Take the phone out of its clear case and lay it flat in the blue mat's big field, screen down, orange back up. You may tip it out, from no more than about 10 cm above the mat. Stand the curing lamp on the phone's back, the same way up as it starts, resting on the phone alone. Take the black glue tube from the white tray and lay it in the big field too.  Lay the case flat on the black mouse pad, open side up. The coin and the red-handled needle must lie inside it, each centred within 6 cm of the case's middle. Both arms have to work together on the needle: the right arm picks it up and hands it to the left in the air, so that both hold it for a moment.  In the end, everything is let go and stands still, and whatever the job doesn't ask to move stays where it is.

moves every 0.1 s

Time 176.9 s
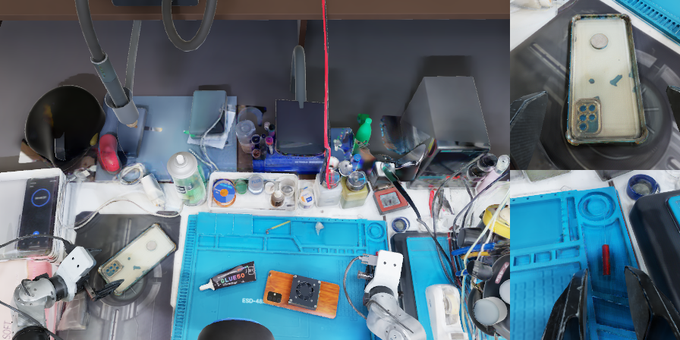C564 R565755322515563576598502479024e566738249 L418747317560561552566499424082e413698257

R505509508500499499493
R505511508500499499494
R504512507
R502510504
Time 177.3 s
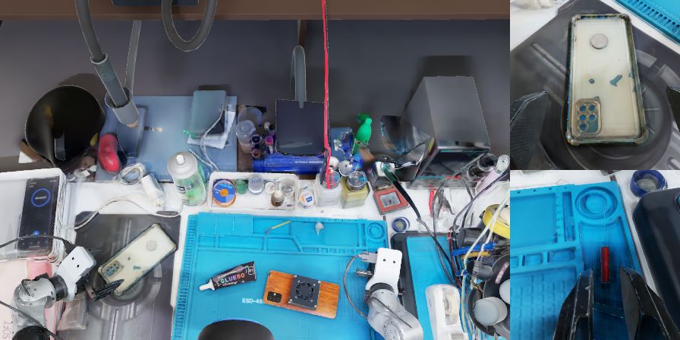C564 R566759324514564576598501481017e565739250 L418747317560561552566499424082e413698257

R502508503
R501505501
R501503501
R501501500501501500492
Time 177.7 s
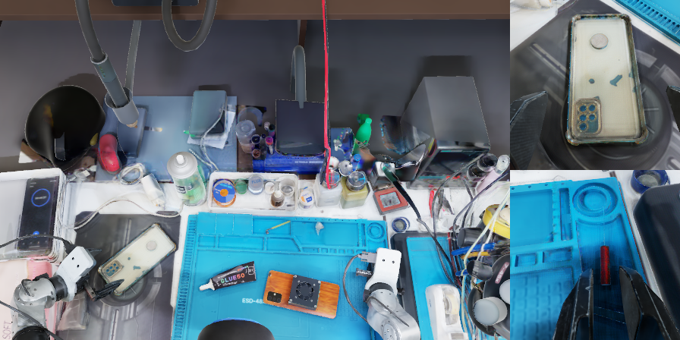C564 R567760325515563576598501480015e565740249 L418747317560561552566499424082e413698257

R500501500501500500492
R501501500501501500495
hold
R500501500500500500493
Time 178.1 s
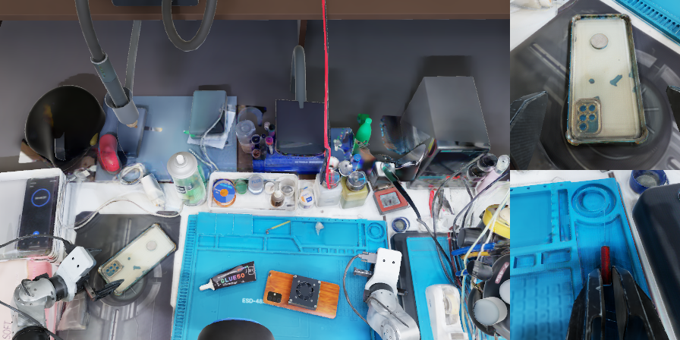C564 R567760325515563576598501480006e564740249 L418747317560561552566499424082e413698257

R499501499500500500494
hold
hold
hold
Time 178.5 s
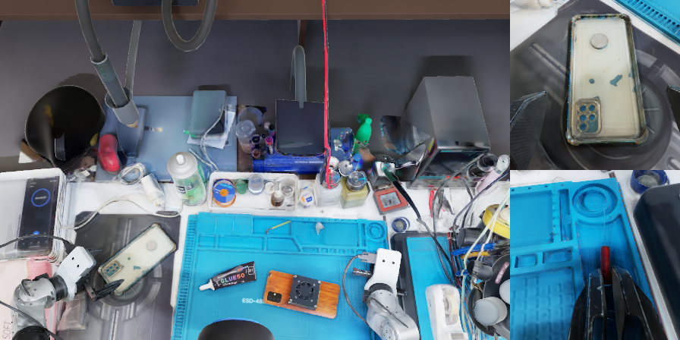C564 R567760325515562577598501480006e564740249 L418747317560561552566499424082e413698257

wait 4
R500498500
R500496500
R495488502499497500496
R490479505500495500496
R479469509501486500496
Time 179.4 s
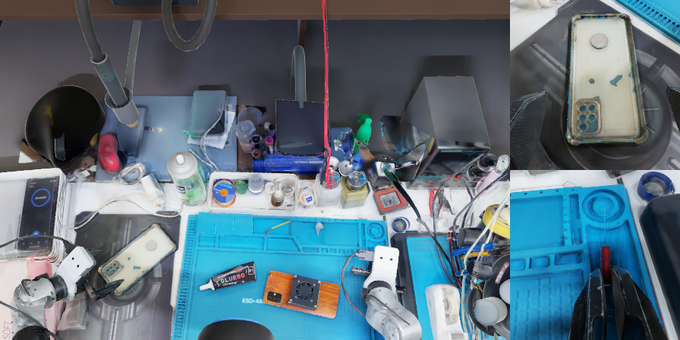C564 R564757326512564576599500484006e566738252 L418747317560561552566499424082e413698257

R469466511501479501496
R457471512501469501496 L506499502500502499500
R449479511500463502496 L512499503500504499500
R445487510500460501496e512473518 L530497507500510497485
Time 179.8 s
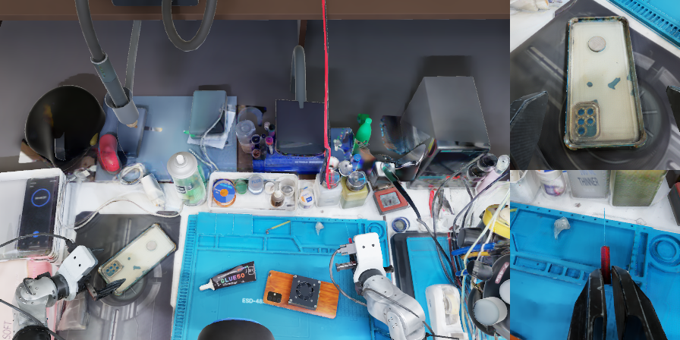C564 R548747329481563575597502523006e570731260 L420746318562560550563499423079e413698258

R445490510500459500496e509473521 L545496510501515495485
R443491510500459501496 L560494514502521494477
R443491511501459501496 L568493516502524494484
R445495507500459500496 L572492517502525494476
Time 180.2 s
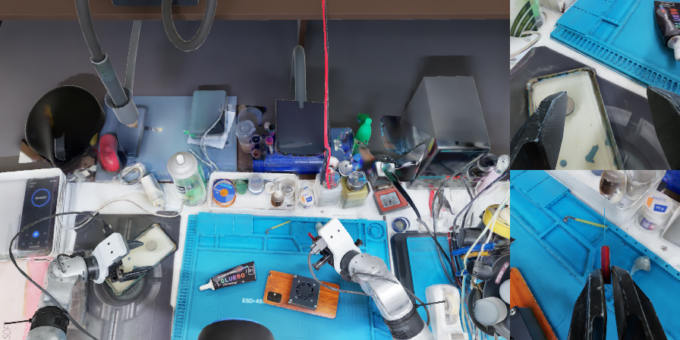C564 R526744332445562555572503569006e571723270 L441745324577554533542496409050e413703264

R446497504501459499496 L572492516502525494483
R446500499500460499496 L572493513503525494480
R445501496500460499496 L572494510503525494487
R450500496501466499496 L563495506503522495489
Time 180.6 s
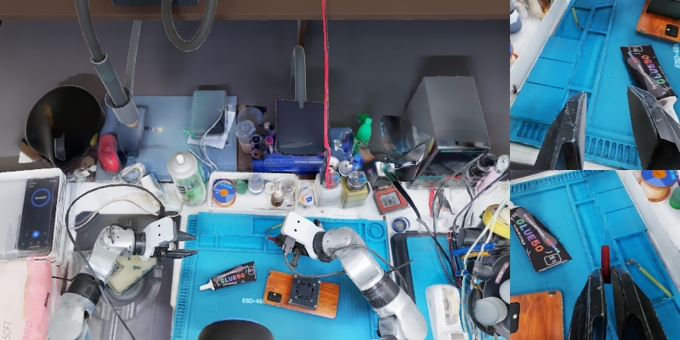C564 R505743330424562521530504595006e564721284 L468744328588546508511495401025e417711278

R456500497501471499496 L556496503504519495495e522522533
R469499498502482499496 L540496501503514497500e517517522
R479497501502490500496 L528494501503510497500
R490495503502496500496 L513493502503505499500
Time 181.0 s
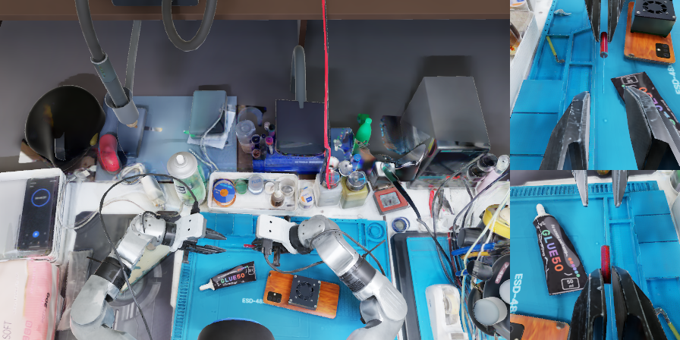C564 R494745328422563503508505600006e558721291 L481745329590542494495496400022e422717286

R495492505503498501496 L507493501503502499500
R499491505503500501496 L504492501503501499500
R498491504504500502496 L504492501503501499500
R499491504503500501496 L505493500503502499500
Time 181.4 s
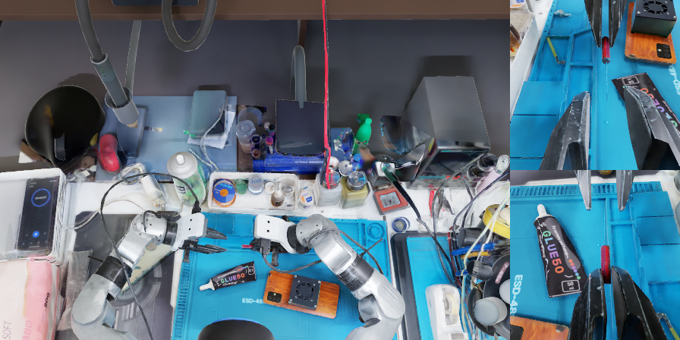C564 R493745328422563502507505600006e557721292 L481745329590542494495496400022e423717287

R499490504503500501496 L505493500503502499500
R499491505503500501496 L504494500
R500495504 L503495500
R500497502 L502498500
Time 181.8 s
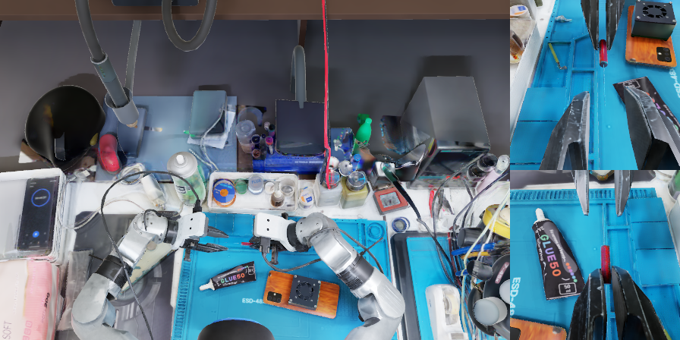C564 R493744329422562503507503600006e557720292 L482744329591542494494498400022e423716287

R500498501
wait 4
L502500500
L505500500
L511501500
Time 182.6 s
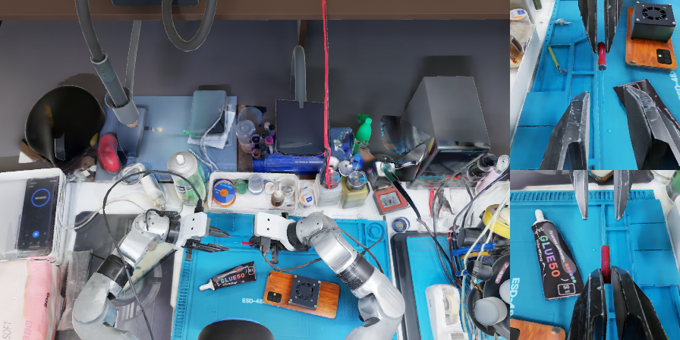C564 R493743329422562504507503600006e557720292 L483743329591541494494499400022e423717288

L515503500
L518505500499499501494
L518505499498499501494
L514504499498499501494
